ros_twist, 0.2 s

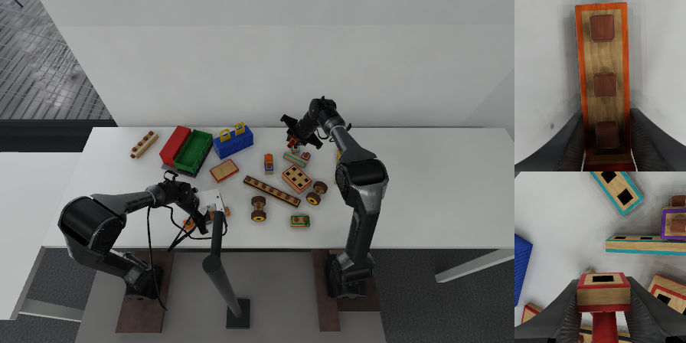R 447 -173 135, 25 24 -94, -50 -80 -34, 31. L 201 136 19, 7 -22 -97, -94 -34 1, 31. Camera -175 -37 889, 54 0 -84, 0 -100 0

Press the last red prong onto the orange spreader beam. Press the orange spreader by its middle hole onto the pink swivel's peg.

right_twist: {linear: {x: -0.095, y: 0.090, z: 0.053}, angular: {x: 0.34, y: 0.19, z: -0.17}}
right_gripper: {position: 0.000}
left_twist: {linear: {x: -0.001, y: -0.001, z: 0.086}, angular: {x: 0.00, y: 0.00, z: 0.00}}
left_gripper: {position: 0.000}
